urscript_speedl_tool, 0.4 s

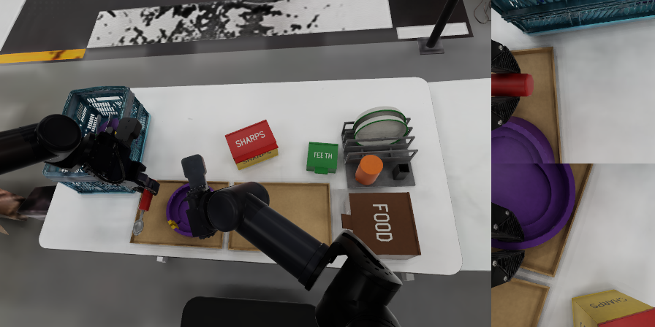R -217 827 261, -10 92 38, 97 0 24, 10. L -414 792 299, 0 100 1, 99 0 -17, 27. Camera 858, -15 90 41, 99 16 0

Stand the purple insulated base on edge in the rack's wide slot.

speedl(in_tool([0.024, 0.033, -0.103, 0.00, -0.01, 0.00]), a=5) # right
rq_move(255) # right
speedl(in_tool([0.000, 0.000, 0.000, 0.00, 0.00, 0.00]), a=5) # left
rq_move(255) # left
